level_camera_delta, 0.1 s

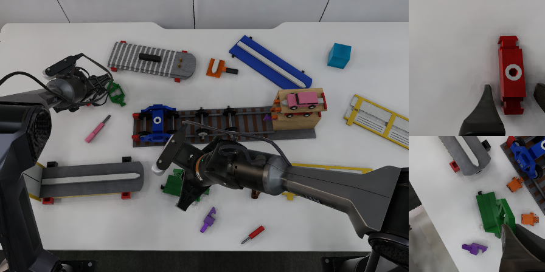R -35 707 199, -31 94 17, 47 -1 88, 8. L -347 824 468, -30 87 40, 79 0 61, 58. Camera 845, -1 92 38, 100 1 0

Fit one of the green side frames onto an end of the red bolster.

R500500500500500500492 L499503502500500500501
